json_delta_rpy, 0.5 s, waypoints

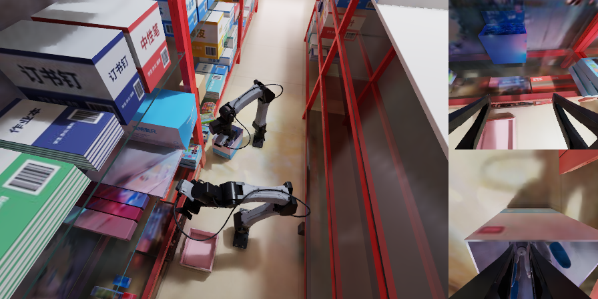R 190 -131 124, -1 -2 -100, 97 -26 0, 26. L 271 356 318, 86 -3 -52, -4 -100 -1, 98. Camera 20 654 1130, 14 -58 -80, -97 -23 0

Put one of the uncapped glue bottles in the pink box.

{"right": {"position": {"x": -2.3, "y": -2.8, "z": -2.2}, "rotation": {"roll": 0.2, "pitch": 0.2, "yaw": -0.3}, "grip": 0.09}, "left": {"position": {"x": 0.0, "y": 0.0, "z": 0.1}}}
